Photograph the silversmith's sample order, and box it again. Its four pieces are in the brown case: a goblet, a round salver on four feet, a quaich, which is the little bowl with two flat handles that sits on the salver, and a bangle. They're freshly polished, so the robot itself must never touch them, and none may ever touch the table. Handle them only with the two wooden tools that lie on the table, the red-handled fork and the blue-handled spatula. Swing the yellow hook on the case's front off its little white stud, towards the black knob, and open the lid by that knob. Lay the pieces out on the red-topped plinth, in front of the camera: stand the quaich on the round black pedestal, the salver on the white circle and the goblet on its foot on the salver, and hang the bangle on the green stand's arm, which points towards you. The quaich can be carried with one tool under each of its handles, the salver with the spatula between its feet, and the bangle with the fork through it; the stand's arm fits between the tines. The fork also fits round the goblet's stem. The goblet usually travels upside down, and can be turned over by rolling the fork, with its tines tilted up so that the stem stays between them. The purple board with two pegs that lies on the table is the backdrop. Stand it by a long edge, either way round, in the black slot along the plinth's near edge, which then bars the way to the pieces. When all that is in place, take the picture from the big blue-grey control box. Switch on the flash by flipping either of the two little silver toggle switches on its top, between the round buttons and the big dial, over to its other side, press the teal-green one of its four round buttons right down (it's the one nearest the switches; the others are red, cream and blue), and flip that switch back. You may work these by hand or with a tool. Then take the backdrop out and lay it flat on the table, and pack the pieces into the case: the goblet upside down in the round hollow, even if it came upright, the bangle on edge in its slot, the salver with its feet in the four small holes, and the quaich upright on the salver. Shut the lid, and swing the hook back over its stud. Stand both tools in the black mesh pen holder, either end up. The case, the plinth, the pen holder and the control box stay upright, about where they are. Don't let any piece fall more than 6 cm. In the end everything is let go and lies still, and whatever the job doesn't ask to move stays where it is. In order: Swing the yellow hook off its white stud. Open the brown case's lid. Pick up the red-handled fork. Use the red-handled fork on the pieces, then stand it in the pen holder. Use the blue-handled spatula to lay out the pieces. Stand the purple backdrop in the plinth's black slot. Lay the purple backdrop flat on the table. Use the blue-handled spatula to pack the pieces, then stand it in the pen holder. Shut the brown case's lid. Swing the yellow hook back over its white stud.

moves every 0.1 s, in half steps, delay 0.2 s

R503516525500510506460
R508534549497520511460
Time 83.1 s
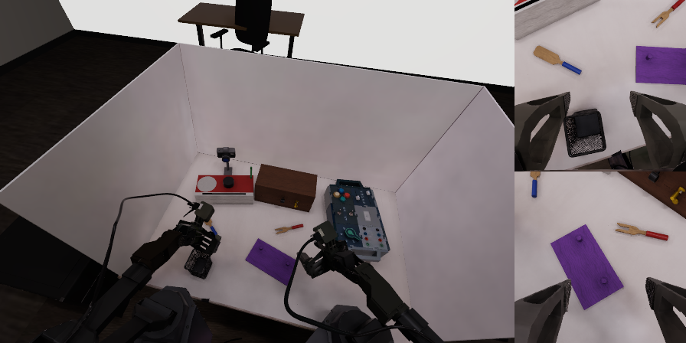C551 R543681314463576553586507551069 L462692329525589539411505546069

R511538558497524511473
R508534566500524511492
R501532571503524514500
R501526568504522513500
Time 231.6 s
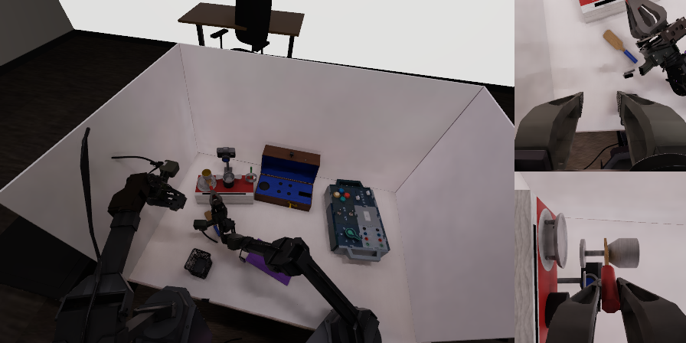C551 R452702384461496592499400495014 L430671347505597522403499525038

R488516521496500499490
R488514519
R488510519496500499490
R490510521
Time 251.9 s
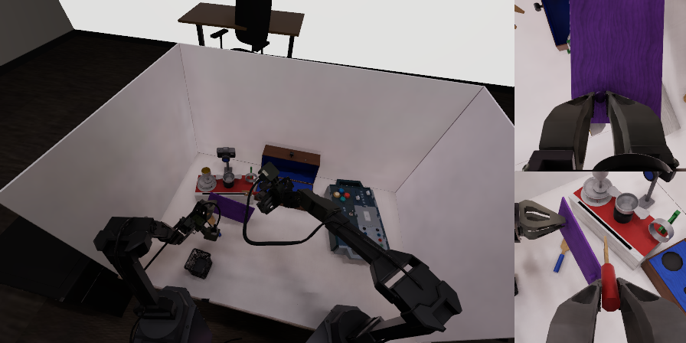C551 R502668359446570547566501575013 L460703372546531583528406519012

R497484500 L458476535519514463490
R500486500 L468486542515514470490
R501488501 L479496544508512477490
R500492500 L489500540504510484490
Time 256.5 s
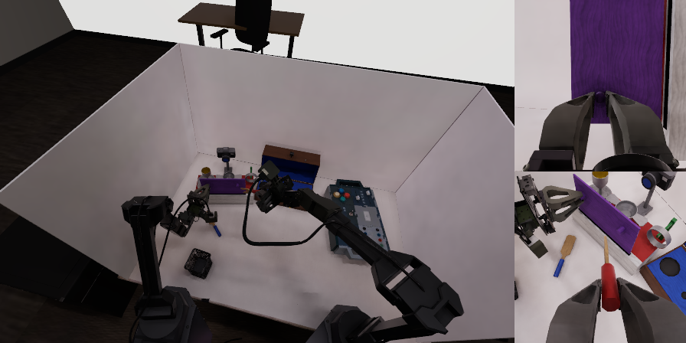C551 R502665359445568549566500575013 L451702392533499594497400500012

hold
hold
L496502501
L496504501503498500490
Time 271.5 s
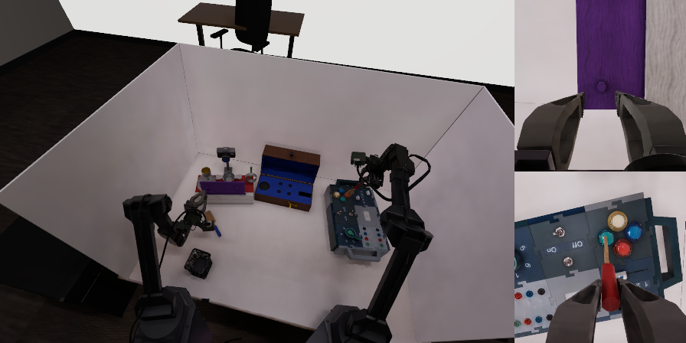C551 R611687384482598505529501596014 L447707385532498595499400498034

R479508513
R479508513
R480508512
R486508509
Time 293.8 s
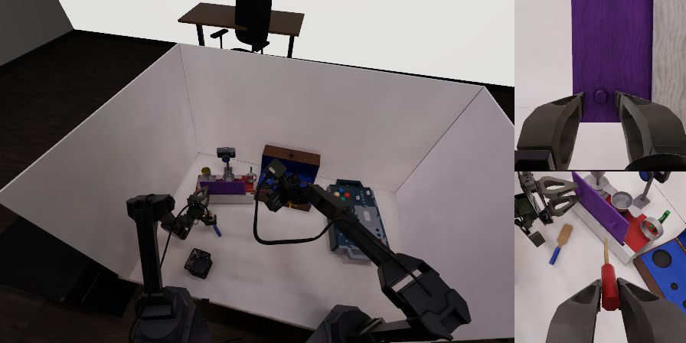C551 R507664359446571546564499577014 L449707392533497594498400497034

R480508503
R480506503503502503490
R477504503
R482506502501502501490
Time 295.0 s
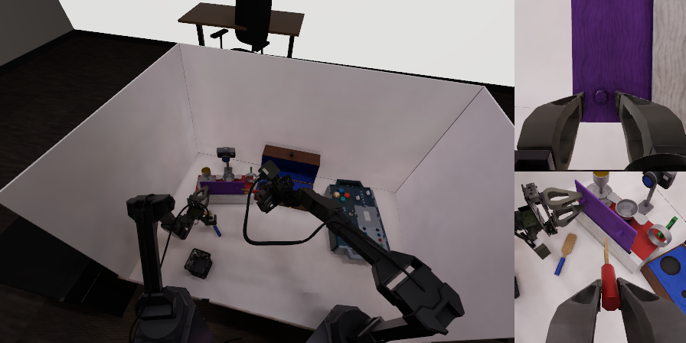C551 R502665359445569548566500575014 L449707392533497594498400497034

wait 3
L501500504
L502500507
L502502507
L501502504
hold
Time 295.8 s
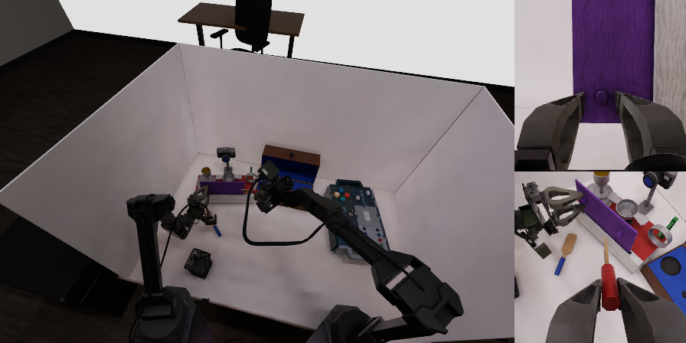C551 R502665359445569548566500575014 L449707392533497594498400497034

hold
hold
L499502501500500500466
L499502501500500500466
L500502500500500500480
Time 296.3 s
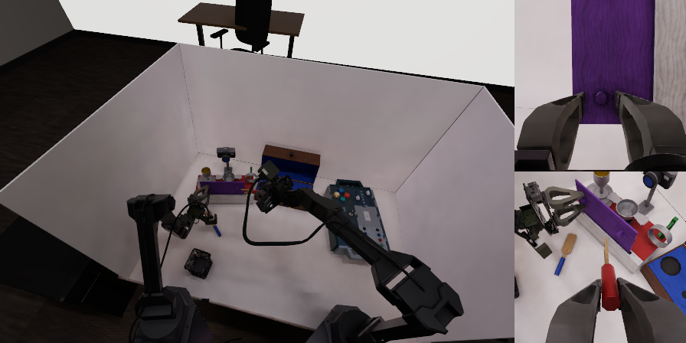C551 R502665359445569548566500575014 L450707393533497594498400497027

L500500500500500500490
L500500500500500500490
L500500500500500500490
R524506484496492499490 L499498499
R549512470494486497490 L500494497
R573516459493486496490 L500494497
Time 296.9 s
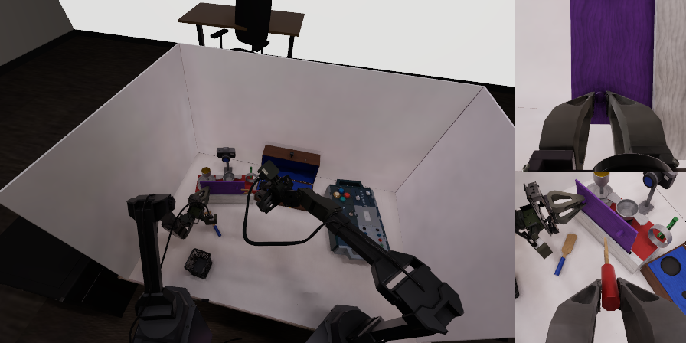C551 R501665359445569547565500576014 L450707393533497594498400497012

R565512468494492497490 L500492497
R562514462494490500490 L500486497
R564518454496486501490 L500480497499500501490
R574518449496486504490 L500472497
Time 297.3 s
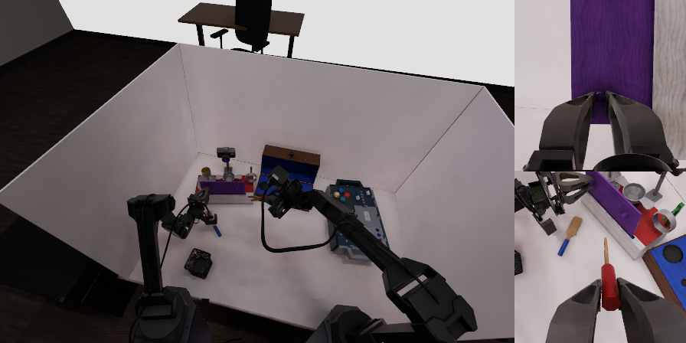C551 R510667353443571540558500582014 L450707393533497594498400498012

R576516451497490509490 L500466494
R573518448497492511490 L500462494
R571520449499492513490 L500462494
R570520448500496514490 L498458490
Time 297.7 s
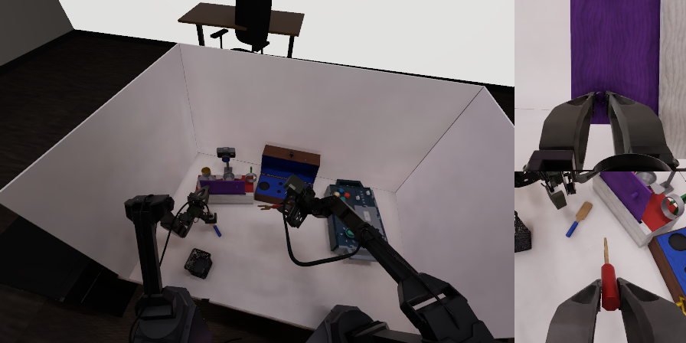C551 R523669345437569535549501587014 L450704393533498594499400499012

R570522448503500517490 L501456484
R570522448505502518490 L501452482
R567524448506508520490 L502454458
R569522449509514520490 L502458435
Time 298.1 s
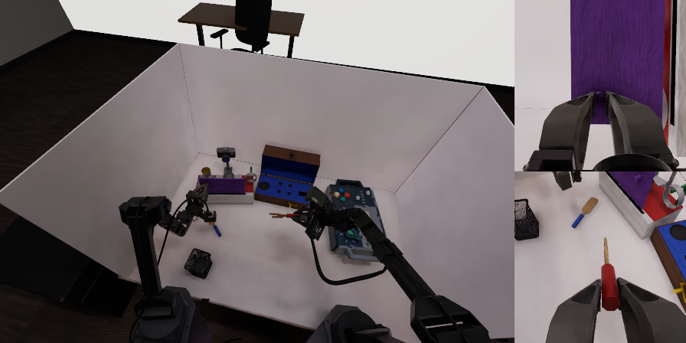C551 R536672337431563536547501589014 L450698391533498594499400498012

R563522452510516521490 L504462424499500501490
R554524452510520521490 L520478425489502509490
R547526454510522521490 L533492426480502514490
R536524460507520518490 L540500436479504516490
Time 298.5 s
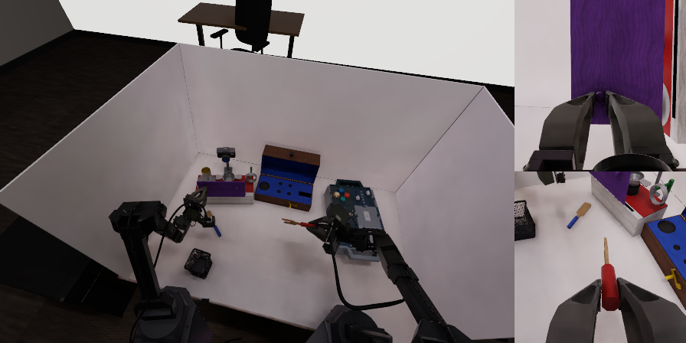C551 R547674330429553545553498585013 L450693382533500594499400500012

R521518476500512514490 L547510443475504517490
R505512486497504509490 L550516448471504522490
R497510492496500507490 L561514451469506523490
R496510490497500506490 L564514454468506522490
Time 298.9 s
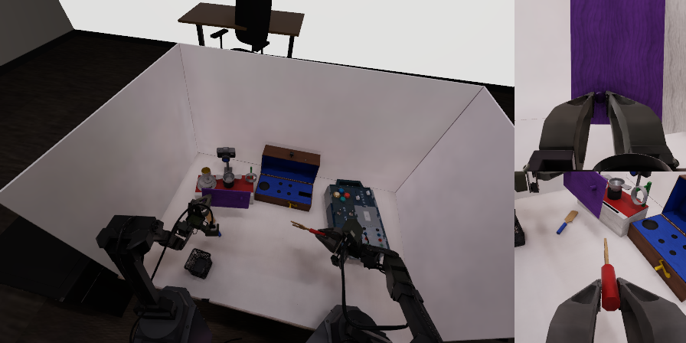C551 R553676325430545555561497579013 L457694372535516592509401514012

R497510492496500504490 L564516457466508518490
R497510492496500504490 L564518454463508515490
R500508494 L562516457465508513490
R499506496 L563514461463508512490
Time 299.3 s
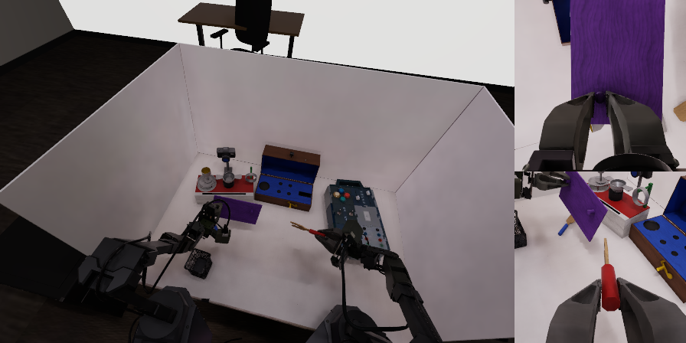C551 R553676325429545555561498579013 L470699361536543583524410536012

R499504499 L560514464462508511490
L560510464462508508490
L556516465461508509490
L553520465459508508490
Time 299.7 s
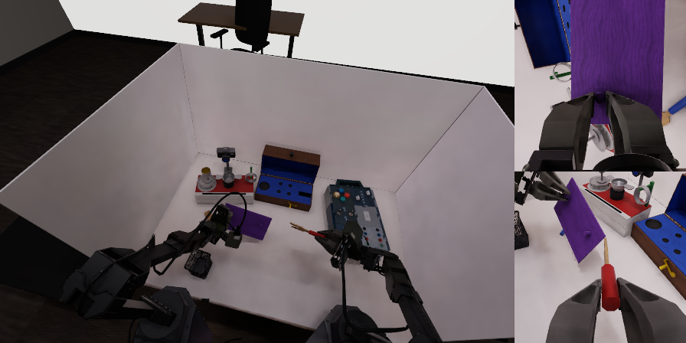C551 R553677324429544555561500579014 L481703353536564568532423555012

L550520468459506508490
L549518470458506506490
L549514472459506505490
L549512472459506505490
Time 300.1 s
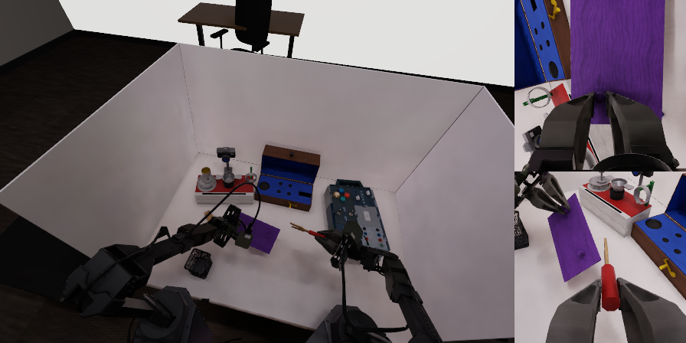C551 R553677324429544555561499579014 L488706347534579551538439569012

L549512472460508503490
L549512472460508503490
L548510474460508503490
L546510475460508503490
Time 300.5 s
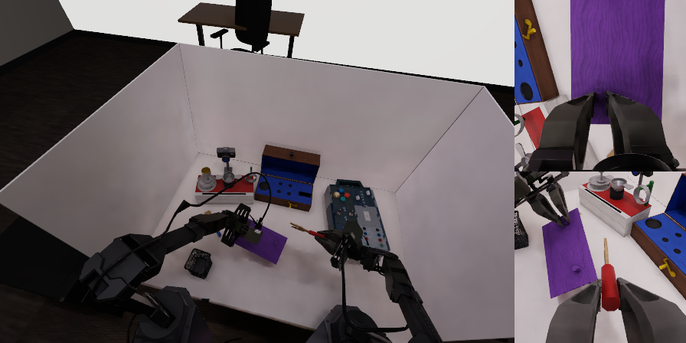C551 R553677324429544555561499579014 L495709342532590529541459582012

L548514474459510502490
L543518475460510501490
L546536481463510501490
L546552487466510498490
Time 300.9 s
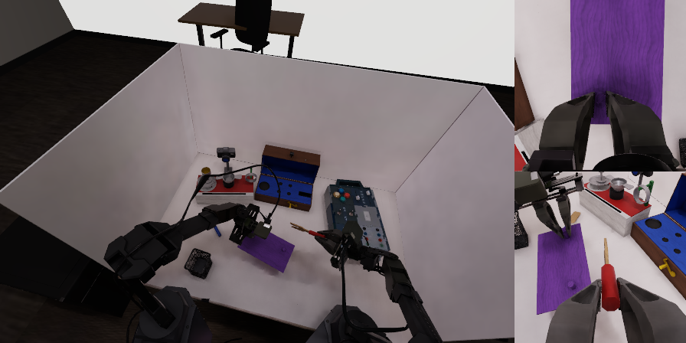C551 R553677324429544555561499579014 L503712336530595501545485588012

L532562490480508497490
L517558494491504497490
L508548500
L507540498
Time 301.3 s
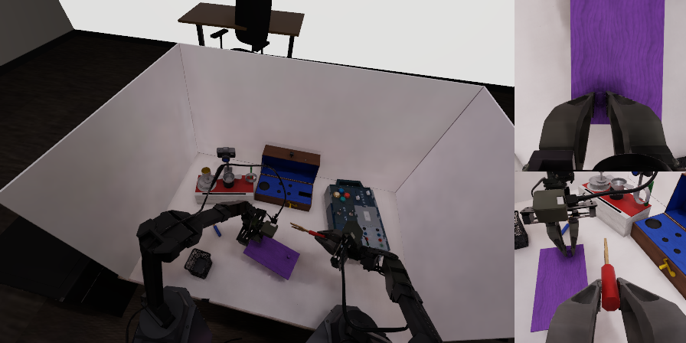C551 R553677324429544555561499579014 L508722333530595487548497588012

L501526496
L501524490497502500490
L501522490494504500490
L501522490494504500490
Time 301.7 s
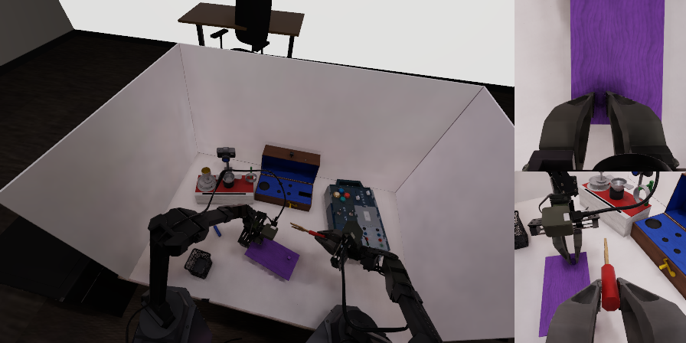C551 R553677324429544555561499579014 L509728334531594487547497588012

L501520493
L506514497
L504514496
L504514496499504499490
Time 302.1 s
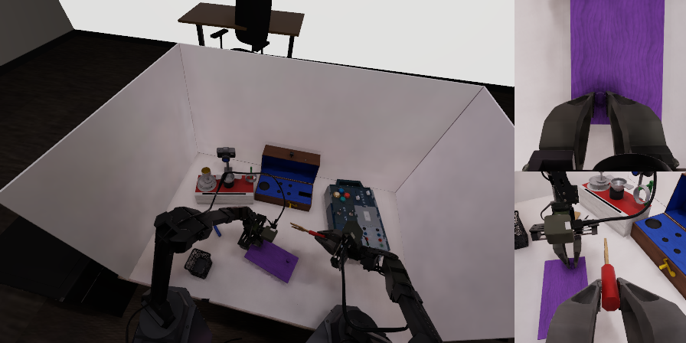C551 R553677324429544555561499579014 L509733333530594484548500588012

L506508497
L506502497
L506498500
L506496500
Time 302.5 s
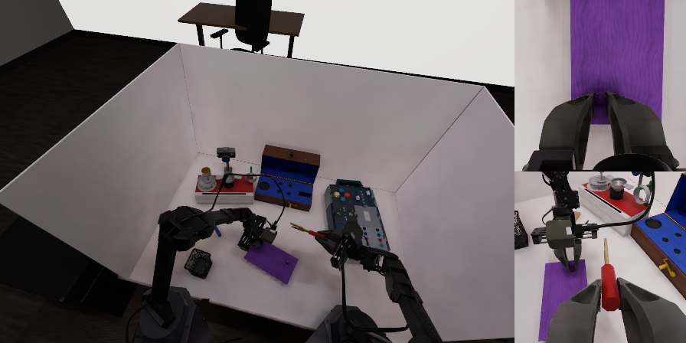C551 R553677324429544555561499579014 L508735332529594484548500588012

L506496500
L506496500
L504496501
hold
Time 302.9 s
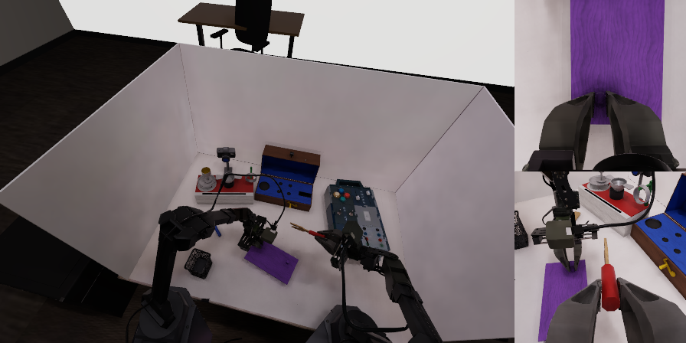C551 R553677324429544555561499579014 L509735333530594484549500587012

hold
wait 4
L501510501
L501520504
L502526507503500500490
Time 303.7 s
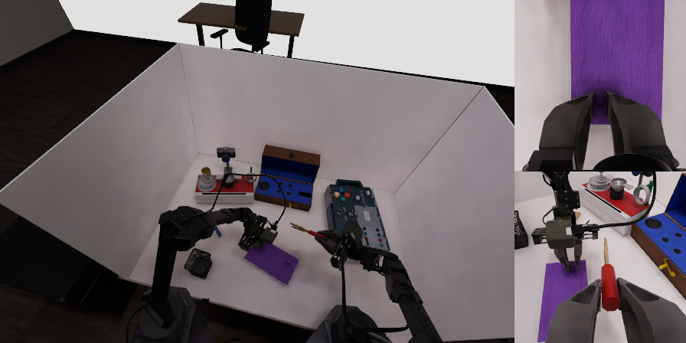C551 R553677324429544555561499579014 L509735333530594483550500587012

L502526507
L503520506
L500516503
L496518496
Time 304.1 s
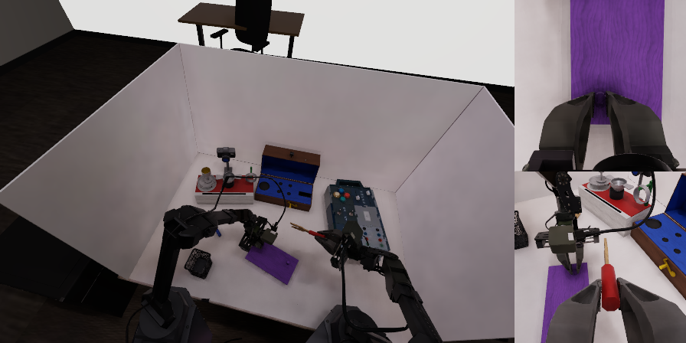C551 R553677324429544555561499579014 L510738333530594484550499587012

L496518493
L494518492497500500490
L491518489
L491514489
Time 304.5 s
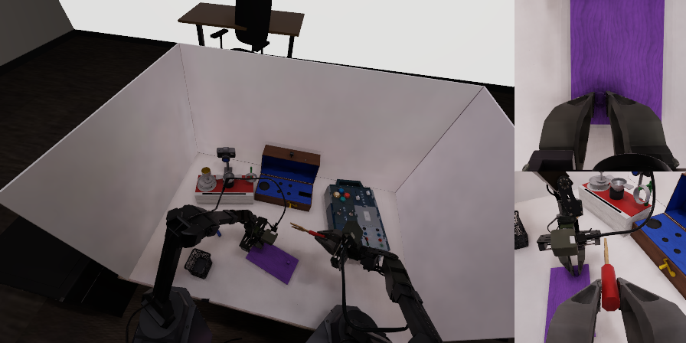C551 R553677324429544555561499579014 L510740334531594485550497587012

L490510493
L490508493
L490508493
L491508492
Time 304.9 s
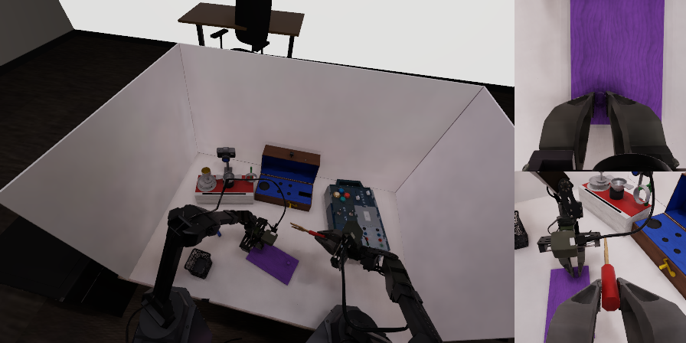C551 R553677324429544555561499579014 L510741333531594484550498586012

L493508493
L496504496
L494502497
L499500501
hold
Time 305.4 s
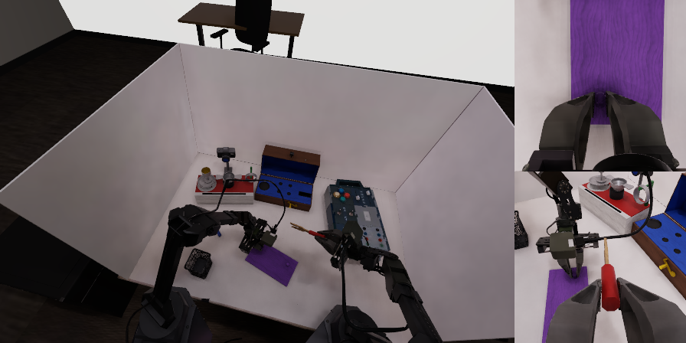C551 R553677324429544555561499579014 L510742332531594483550499586012

hold
L500500503500500500524
L501500501500500500524
L499502499499500501518
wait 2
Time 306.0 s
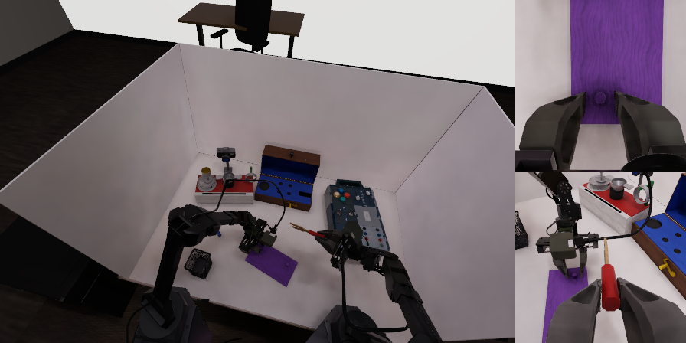C551 R553677324429544555561499579014 L509742332530594483550499586033

hold
hold
L500496500
L499492499
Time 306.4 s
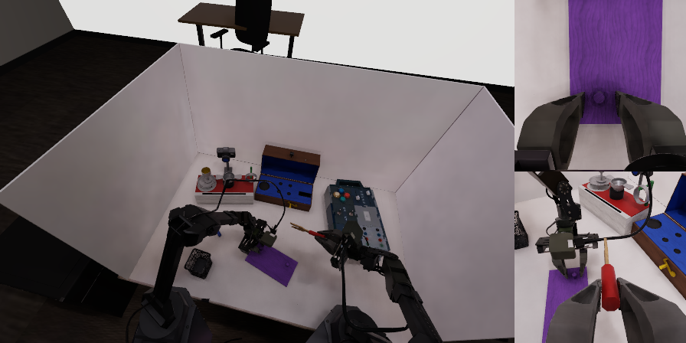C551 R553677324429544555561499579014 L509742332530594483551500586034

L486462503
L473434507499498501500
L466428518500482506500
L464440526500470511500
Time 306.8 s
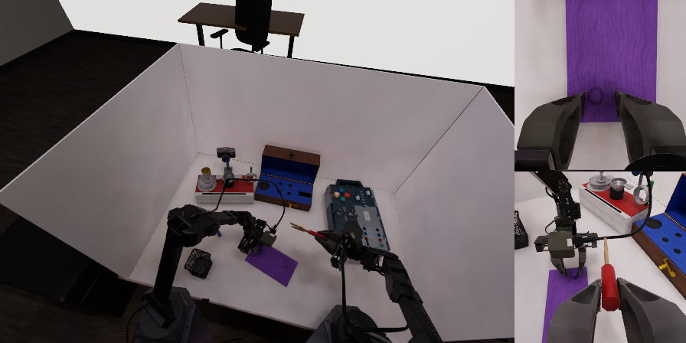C551 R553677324429544555561499579014 L507738332529594481550502586034

L469460523503466514500
L472474517502464516500
L475482517503464514500
L473486516503464514500
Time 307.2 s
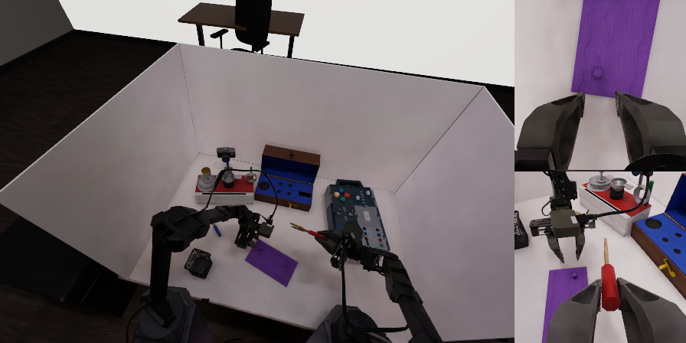C551 R553677324429544555561499579014 L502732335524596485533506594034

L473486516504462513500
L473484516504462513500
L475484517504462513500
L473486519506462511500
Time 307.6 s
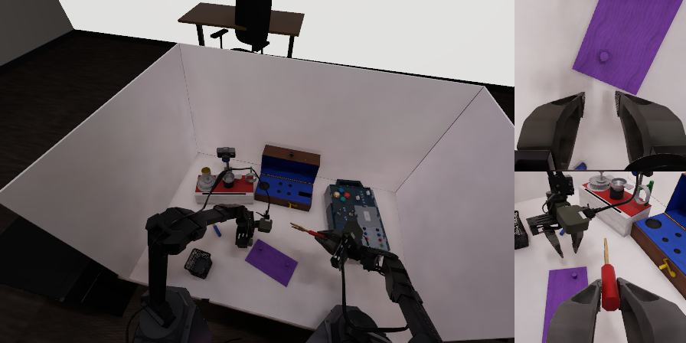C551 R553677324429544555561499579014 L497731337517598490508509599034

L473486519507462510500
L472486517506462508500
L473486519507462510500
L472486517507462510500
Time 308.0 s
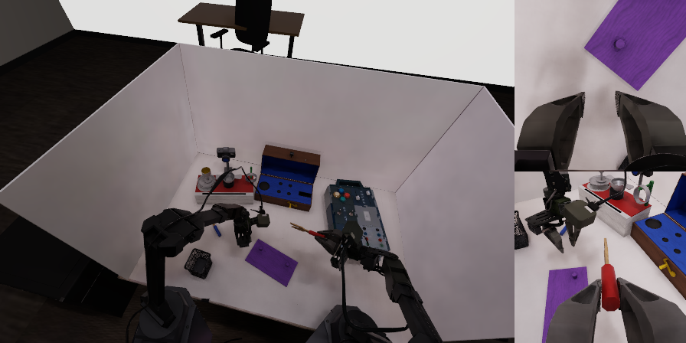C551 R553677324429544555561499579014 L493731339511599494482508598034

L473486519509462508500
L475486517510462507500
L473486519511462505500
L473484519511462505500
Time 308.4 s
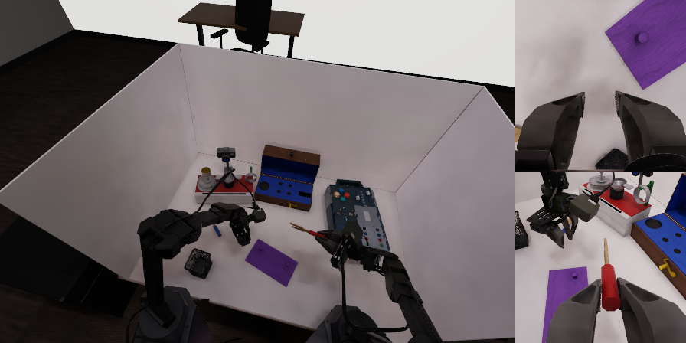C551 R553677324429544555561499579014 L488730341505600498458504590034

L473486519511462505500
L473486519511462505500
L472486520513460504500
L472486520513462504500
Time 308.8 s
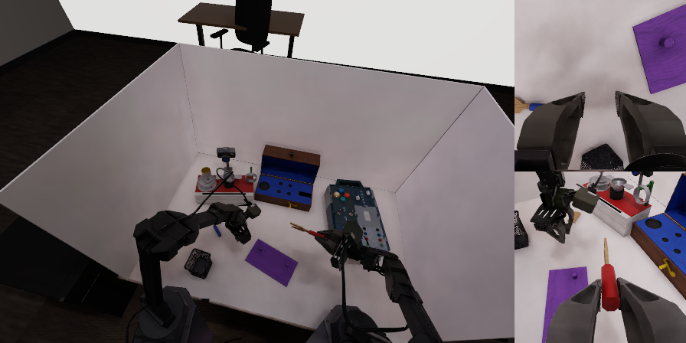C551 R553677324429544555561499579014 L483729344499600503436497577034

L473486519514462503500
L473486519514462503500
L473486519514462503500
L471486519514462500500
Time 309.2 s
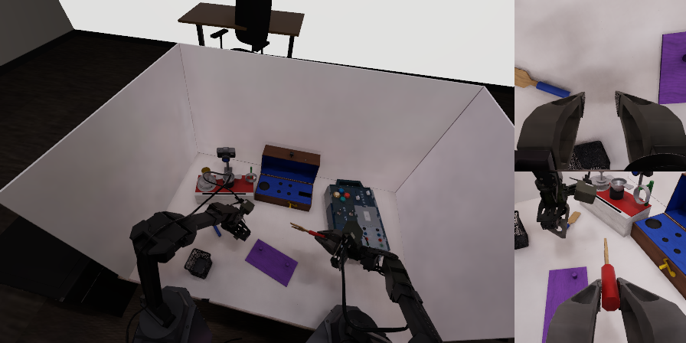C551 R553677324429544555561499579014 L478729346493599509417490554034

L472486517516462498500
L472486517516462498500
L473488519516462498500
L473488519516462498500
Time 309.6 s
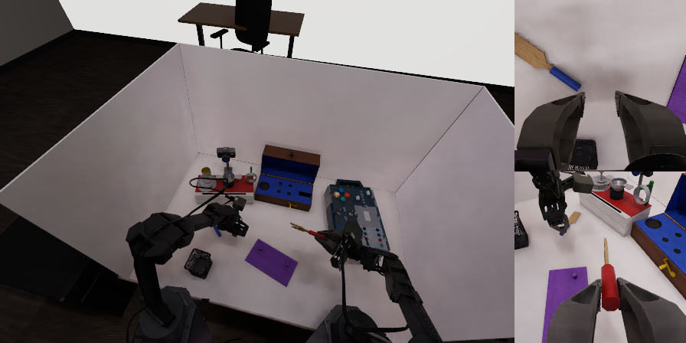C551 R553677324429544555561499579014 L473728348490599513407486533034

L472488517516462498500
L472486517517464497500
L472486517517464497500
L472488517517464497500
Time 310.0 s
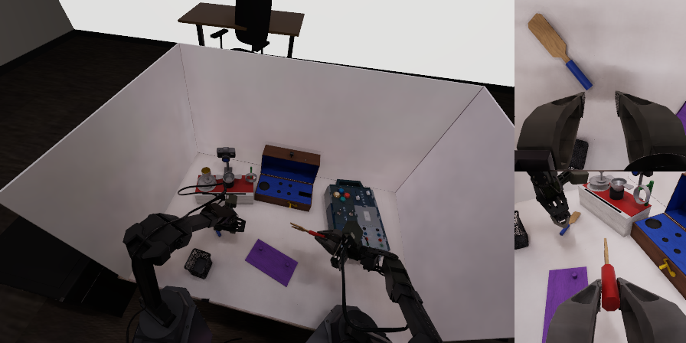C551 R553677324429544555561499579014 L468727351486597518401485504034

L473488519518464495500
L475488520518464495500
L473496516517466494500
L471504513515466496500
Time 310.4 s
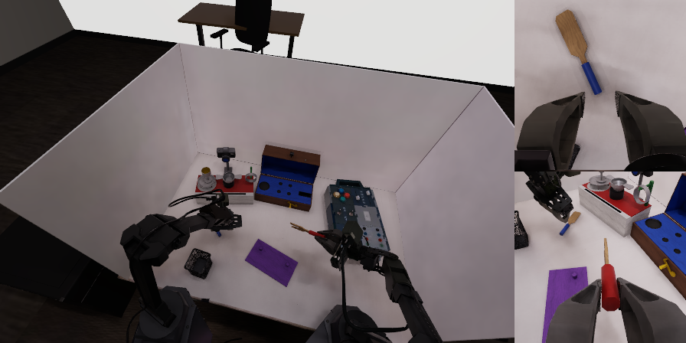C551 R553677324429544555561499579014 L463726353483596523403488478034

L473512513517466494500
L476518516517466494500
L479530510511478497500
L486532506506490500500
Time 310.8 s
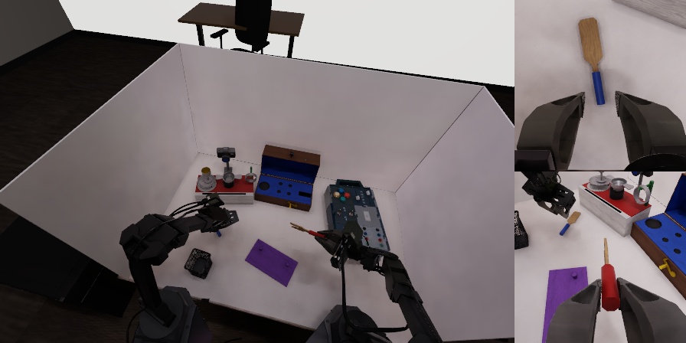C551 R553677324429544555561499579014 L460727356481594528410495456034

L490530504503496500500
L490526502
L490522502501498501500
L492520500501496501500
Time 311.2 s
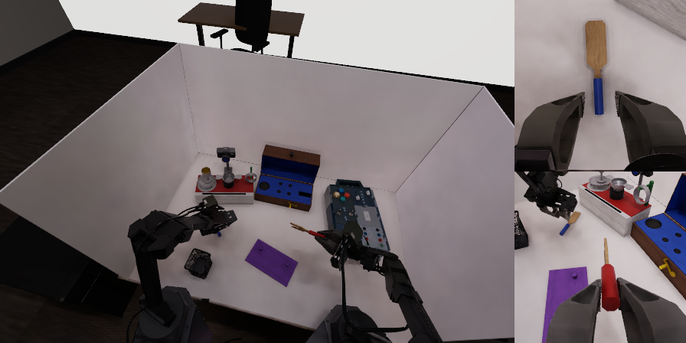C551 R553677324429544555561499579014 L458732357480593531414499448034

L493520502
L492522500500498500500
L494516500
L494508500
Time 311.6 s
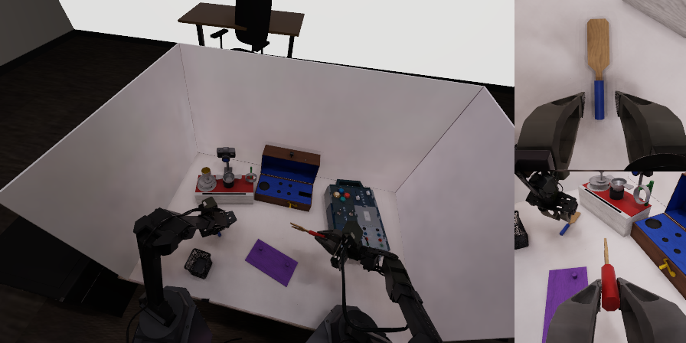C551 R553677324429544555561499579014 L457735358479593531416499446034

L494506497
L494504497
L496504499
L494504497
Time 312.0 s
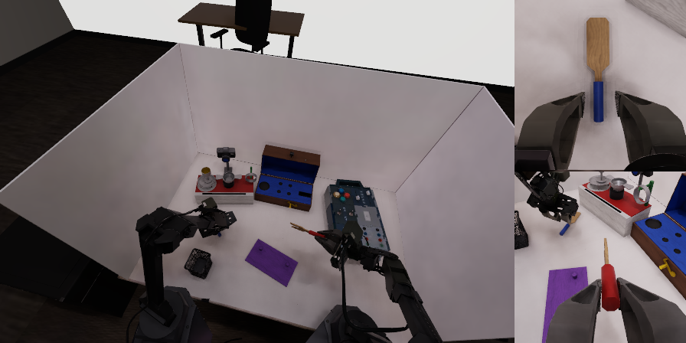C551 R553677324429544555561499579014 L457736358480593531416500445034

L496502499
hold
hold
hold
hold
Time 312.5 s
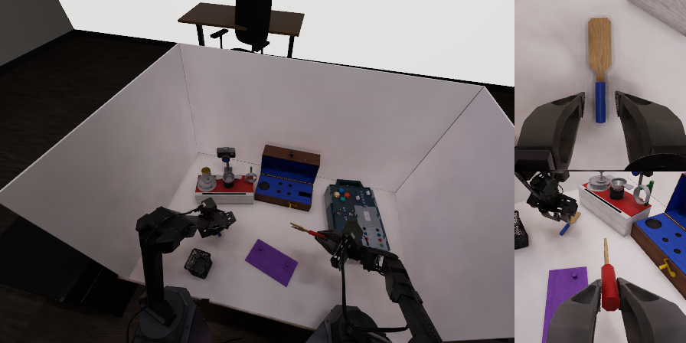C551 R553677324429544555561499579014 L456736358479593531416500445034

L501514501
L506524503
L507520504
L509516508
L510514510
L512512514504500499500
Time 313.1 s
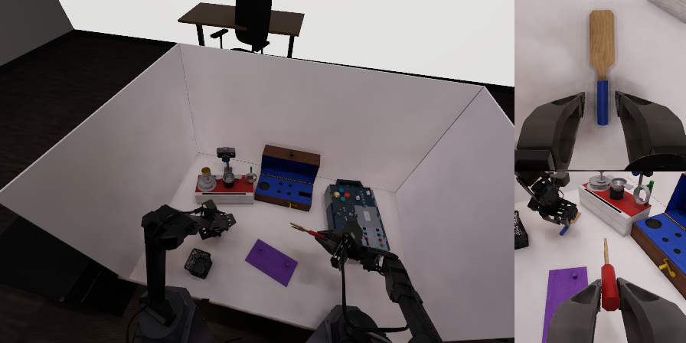C551 R553677324429544555561499579014 L456740357479593530416498445034

L507508510
L506508506
L504508501
L501510499500502500500
